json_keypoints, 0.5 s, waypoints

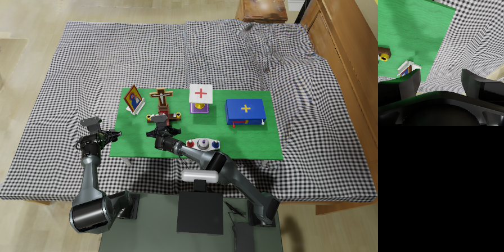R 378 155 341, 64 9 -77, -14 99 -1, 27. L 263 399 461, 50 19 -85, -34 94 1, 65. Camera -138 21 1347, 47 1 -88, 5 -100 2
{"right": {"points": [301.6, 144.8, 433.4, 381.2, 132.2, 341.5, 374.5, 178.6, 341.2]}, "left": {"points": [202.9, 376.2, 562.0, 248.4, 438.8, 460.9, 277.4, 358.6, 460.2]}}

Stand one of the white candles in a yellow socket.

{"right": {"points": [317.6, 146.4, 392.5, 396.8, 134.4, 300.2, 390.3, 179.8, 300.1]}, "left": {"points": [202.9, 376.2, 561.9, 248.1, 439.4, 460.8, 277.5, 358.1, 460.1]}}
